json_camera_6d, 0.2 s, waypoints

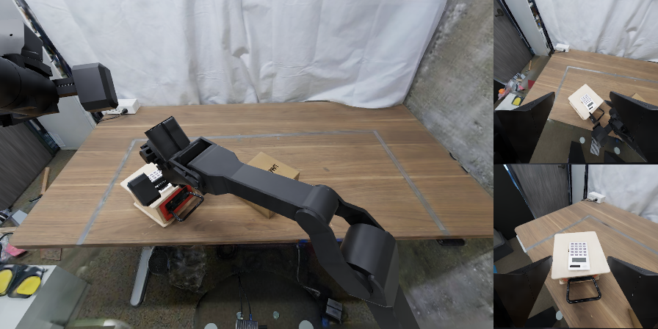R -209 17 564, -61 3 80, 66 -55 52, 86. L -297 -99 379, -18 -8 98, 96 -21 16, 86. Camera 607, -2 -70 -72
{"right": {"position": [-0.209, 0.017, 0.564], "rotation": [-0.450, -0.836, -0.313, 0.657, -0.548, 0.519], "gripper": 0.086}, "left": {"position": [-0.297, -0.099, 0.379], "rotation": [-0.192, -0.974, -0.117, 0.965, -0.209, 0.159], "gripper": 0.086}}

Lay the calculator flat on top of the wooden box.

{"right": {"position": [-0.206, 0.017, 0.561], "rotation": [-0.447, -0.837, -0.316, 0.657, -0.547, 0.519], "gripper": 0.086}, "left": {"position": [-0.297, -0.099, 0.379], "rotation": [-0.191, -0.975, -0.116, 0.965, -0.208, 0.158], "gripper": 0.086}}
